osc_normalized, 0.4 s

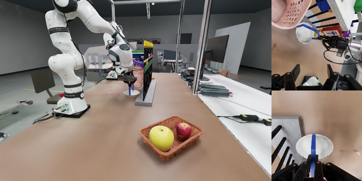R 360 -294 160, 0 51 -86, -100 3 1, 12. L 192 -148 338, 37 -60 -71, 37 -60 71, 69. Camera 556 -1301 454, -14 94 -32, 99 14 0

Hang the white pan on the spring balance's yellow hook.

[0.000, 0.000, 0.000, 0.000, 0.000, 0.000, 0.90, 0.000, 0.000, 0.000, 0.000, 0.000, 0.000, -0.58]
